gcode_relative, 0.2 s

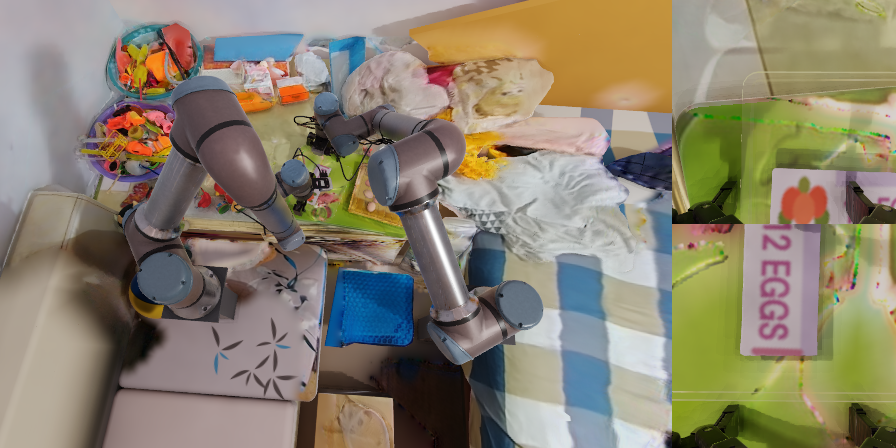R 573 84 39, 0 0 -100, 30 95 0, 87. L 386 139 48, 17 -5 -98, 95 -26 18, 87. Camera -154 8 1295, 34 2 -94, 7 -100 1

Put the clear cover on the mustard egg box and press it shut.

T1 G91 G1 X0.0 Y0.0 Z0.0 A0.0 B0.0 C0.0 S87.6
T2 G91 G1 X-0.1 Y0.2 Z-0.3 A0.0 B0.0 C0.0 S87.6
